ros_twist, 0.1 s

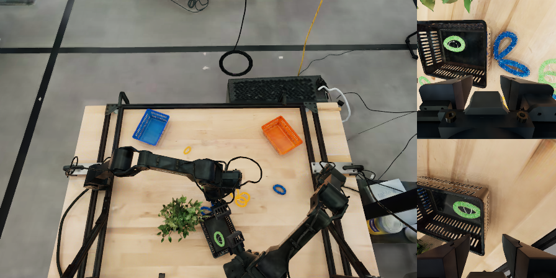R -274 -65 72, 21 42 -88, -86 -35 -37, 37. L -106 -11 80, -35 -15 -93, 85 36 -38, 40. Camera -269 15 1066, 41 0 -91, -1 -100 -1

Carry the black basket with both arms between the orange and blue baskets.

right_twist: {linear: {x: 0.023, y: 0.033, z: -0.070}, angular: {x: 0.02, y: -0.03, z: -0.02}}
right_gripper: {position: 0.028}
left_twist: {linear: {x: -0.022, y: -0.013, z: -0.072}, angular: {x: -0.02, y: -0.02, z: -0.05}}
left_gripper: {position: 0.029}
